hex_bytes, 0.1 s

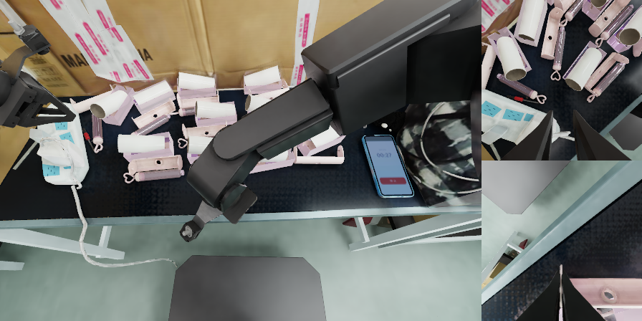R -18 459 151, 13 98 14, -73 0 68, 1. L -327 302 269, 28 90 33, 76 0 -65, 22. Base. Camera 484, 0 88 48, 100 0 0

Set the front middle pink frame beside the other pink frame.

8207B67CC7F27F67EBFFF800800800800800800CB7800800800
